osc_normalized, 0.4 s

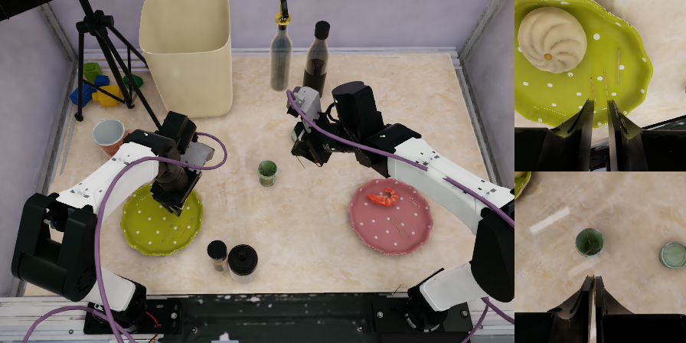R 317 -45 176, 38 73 -57, 87 -48 -4, 1. L 226 221 77, 11 -8 -99, -50 -86 1, 11. Camera -159 30 953, 48 1 -88, -1 -100 -1

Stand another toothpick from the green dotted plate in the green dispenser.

[0.103, 0.220, -0.145, 0.249, -0.087, 0.209, 1.00, 0.030, 0.027, -0.122, 0.006, -0.001, 0.035, 0.77]
